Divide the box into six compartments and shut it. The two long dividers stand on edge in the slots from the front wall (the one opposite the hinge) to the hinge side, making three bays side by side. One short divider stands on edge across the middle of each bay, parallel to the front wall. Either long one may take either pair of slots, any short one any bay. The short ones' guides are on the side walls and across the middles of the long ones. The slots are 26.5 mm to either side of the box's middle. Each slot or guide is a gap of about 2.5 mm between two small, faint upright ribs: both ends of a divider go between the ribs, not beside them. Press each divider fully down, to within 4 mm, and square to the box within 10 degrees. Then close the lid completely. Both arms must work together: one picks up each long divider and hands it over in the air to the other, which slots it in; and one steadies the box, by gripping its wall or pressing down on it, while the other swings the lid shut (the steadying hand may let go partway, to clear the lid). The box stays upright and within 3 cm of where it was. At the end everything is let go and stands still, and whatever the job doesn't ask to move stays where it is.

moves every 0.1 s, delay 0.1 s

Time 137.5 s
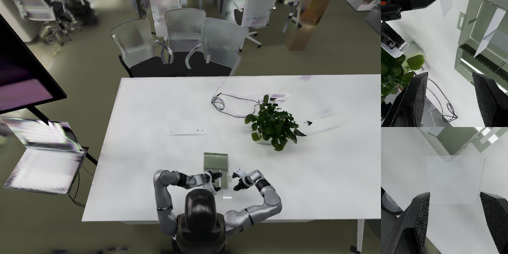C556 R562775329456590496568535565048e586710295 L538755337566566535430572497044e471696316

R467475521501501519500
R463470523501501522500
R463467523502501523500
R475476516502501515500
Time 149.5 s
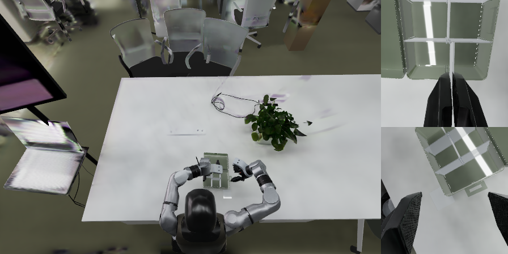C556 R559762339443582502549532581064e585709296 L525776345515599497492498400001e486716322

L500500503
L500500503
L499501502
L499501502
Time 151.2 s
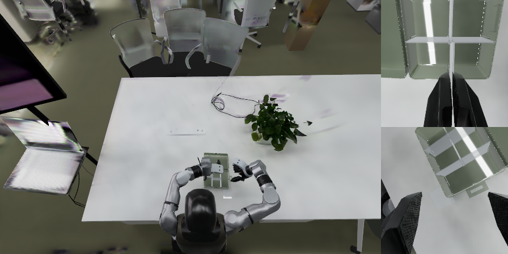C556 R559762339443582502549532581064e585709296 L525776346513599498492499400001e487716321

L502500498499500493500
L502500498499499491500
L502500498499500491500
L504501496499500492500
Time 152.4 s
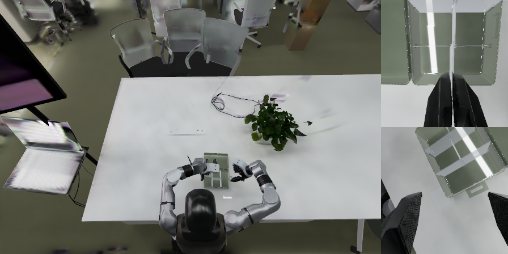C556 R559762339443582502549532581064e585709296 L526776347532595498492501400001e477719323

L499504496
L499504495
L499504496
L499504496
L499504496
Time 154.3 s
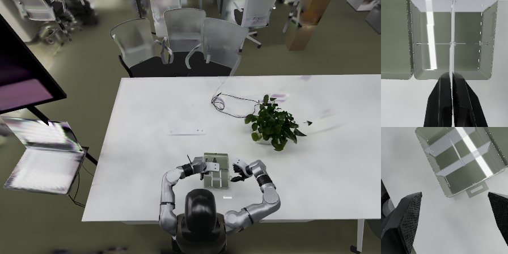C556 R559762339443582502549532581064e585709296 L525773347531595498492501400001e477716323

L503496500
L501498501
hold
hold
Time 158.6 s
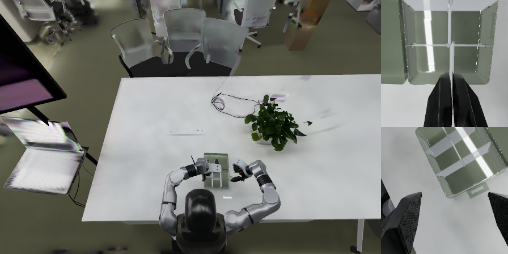C556 R559762339443582502549532581064e585709296 L527776345526596497493498400001e481717322

hold
L498496500502500501500
L496493499503499501500
L495495498
L497497498
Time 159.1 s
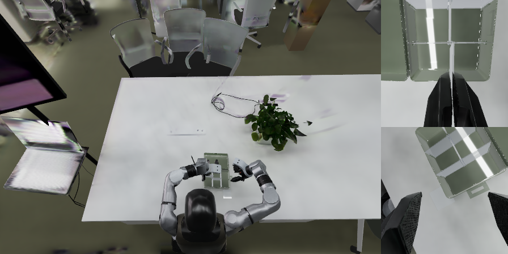C556 R559762339443582502549532581064e585709296 L525774345524597500493501400001e480716323

L499498499
L500498501
L501499502
L502500503
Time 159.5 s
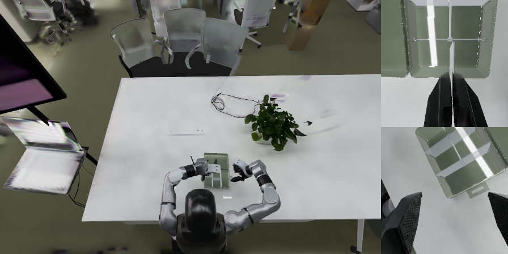C556 R559762339443582502549532581064e585709296 L525774346525597500494501400001e480716323

L503500501
L503500501
L504500501
L504500501499500501500
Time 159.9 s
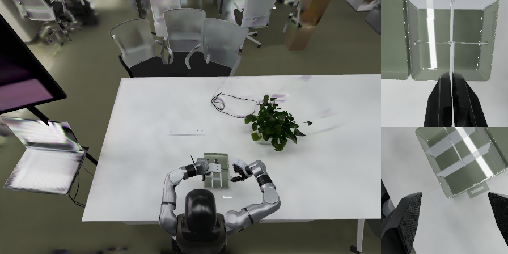C556 R559762339443582502549532581064e585709296 L526774346525597499494501400001e481716322

L503499501
L502499502
L502500502499500499500
L502500501
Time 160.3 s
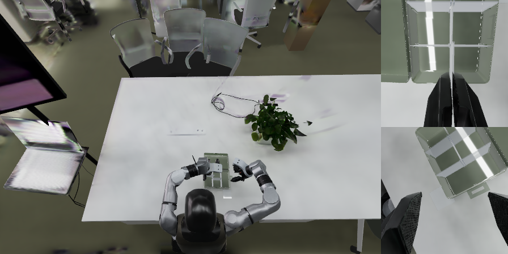C556 R559762339443582502549532581064e585709296 L527774346525597498494499400001e483716322

hold
hold
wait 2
L500502499499499499500
L501503498499499497500
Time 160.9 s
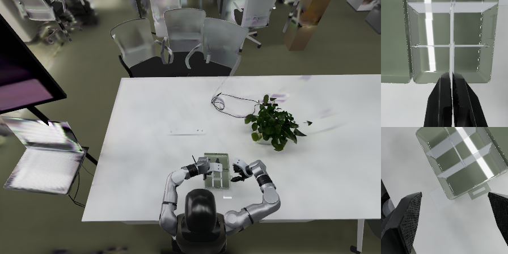C556 R559762339443582502549532581064e585709296 L528774346526597497493499400001e483717322

L501503497499500497500
L502500497499500497500
L502499497499501497500
L501499498499500497500
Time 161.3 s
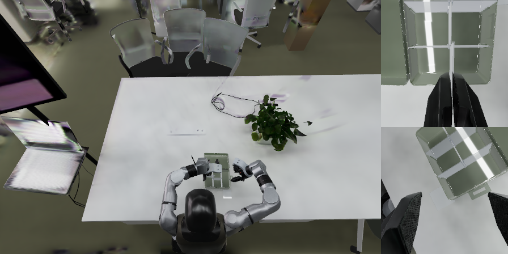C556 R559762339443582502549532581064e585709296 L528775345528596497493499400001e481718322

L501499499499500496500
L501499499499499496500
L502499499499499496500
L502499499499498493500
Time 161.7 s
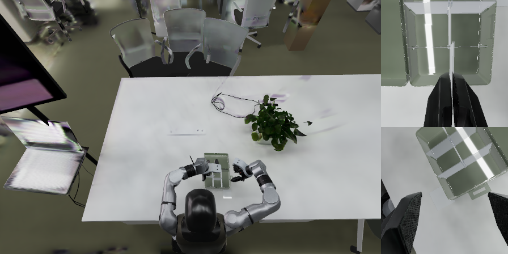C556 R559762339443582502549532581064e585709296 L527775345530595497493499400001e479719323

L501499499499498491500
L501499499499499491500
L503499498500500491500
L503500498499500492500
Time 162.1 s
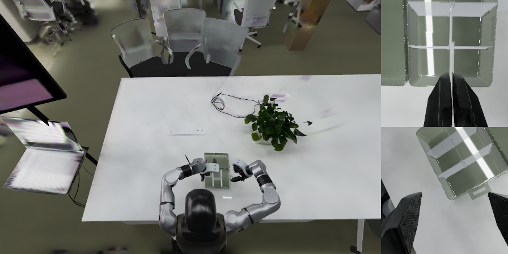C556 R559762339443582502549532581064e585709296 L527776346539592497495499400001e475720323

L503499498499500492500
L503499498499501493500
L503500499499500494500
L503499499500500496500
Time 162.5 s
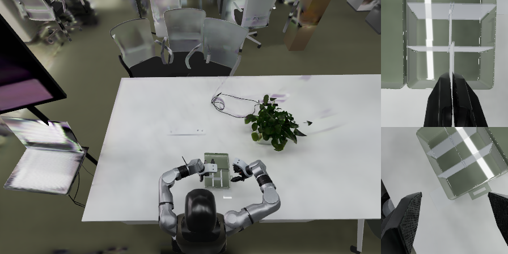C556 R559762339443582502549532581064e585709296 L527778346545589497495499400001e472722323

L503498499
L502497499
L502497499
L502497499
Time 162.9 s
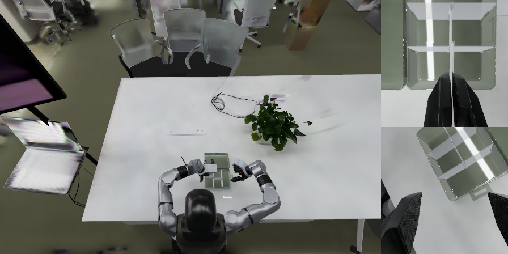C556 R559762339443582502549532581064e585709296 L527778346545589497495500400001e471723323

L502497499
L502498499
hold
hold
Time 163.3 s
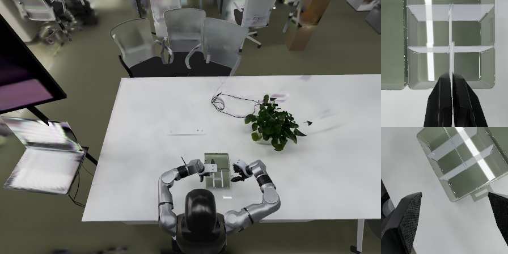C556 R559762339443582502549532581064e585709296 L527777346547588497495500400001e471723323

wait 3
L499500499500499499500
L499501499500497499500
L500503498
L501505499
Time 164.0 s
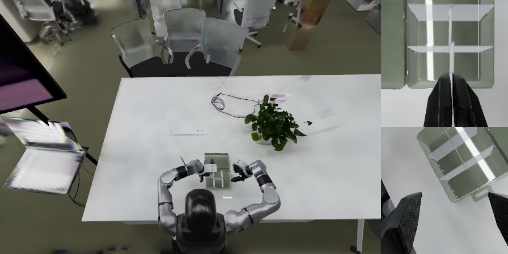C556 R559762339443582502549532581064e585709296 L527777345548588498497499400001e470723323

L500507500
L500507500
L501508500
L501509500
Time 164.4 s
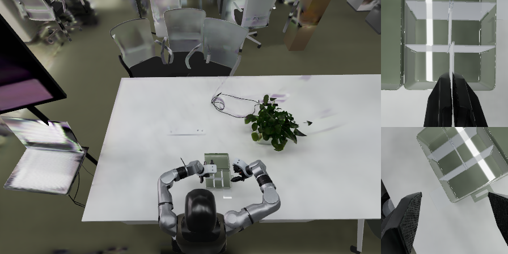C556 R559762339443582502549532581064e585709296 L528779345548588498498498400001e470725322

L500510501
L500510501
L500509501
L500507501
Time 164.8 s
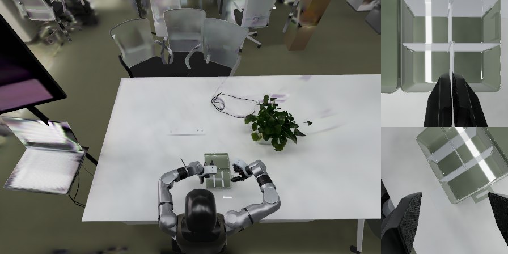C556 R559762339443582502549532581064e585709296 L528782345548588497498498400001e471726322

L499507501
L500507501
L500507501
L500506501
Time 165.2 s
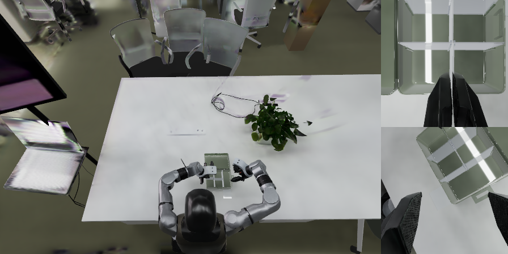C556 R559762339443582502549532581064e585709296 L528784345548587497498498400001e471728322

L499506501
L499505501
L500506501
L500506500
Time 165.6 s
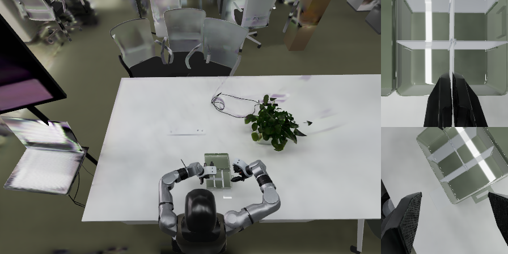C556 R559762339443582502549532581064e585709296 L528785345548587497498498400001e471728322

L499507500
L499506500
L500506501
L500506501
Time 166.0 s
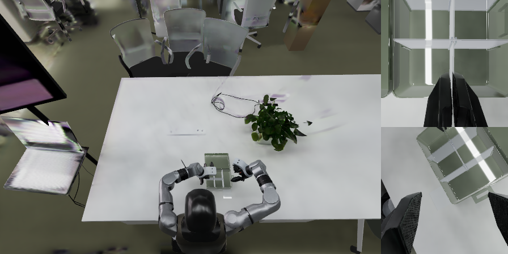C556 R559762339443582502549532581064e585709296 L528787345548587498498498400001e471729322

L499506500
L499504500
L499504500
L499504500
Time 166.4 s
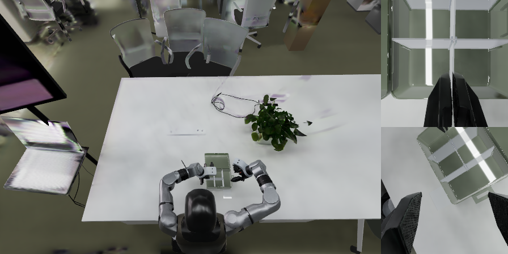C556 R559762339443582502549532581064e585709296 L528787345549587498498498400001e472730322

L499504500
L499504499
L499504499
L498504499
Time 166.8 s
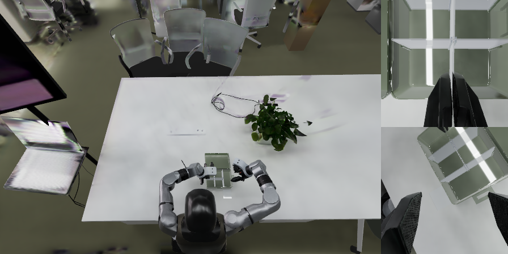C556 R559762339443582502549532581064e585709296 L528787345549587498497499400001e472730322

L498503500
L498503500
L498503500
L498503500
L498503499
L498503499
L499502500500500501514
L499501501500500500512
L500495500499500500512
L500488501
